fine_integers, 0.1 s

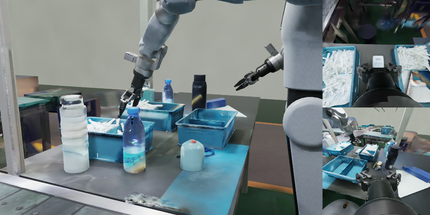R 299 -349 170, 79 19 -58, 25 -97 3, 102. L 673 11 91, 41 0 -91, 3 -100 1, 102. Camera 52 1022 352, 41 -89 -20, -91 -41 0
29943,-34911,17045,-26852,-3679,-13960,10180,67339,1087,9090,30667,492,6637,10180

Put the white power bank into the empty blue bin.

29943,-34911,17045,-26852,-3679,-13960,10180,67713,988,8678,30689,498,6642,10120
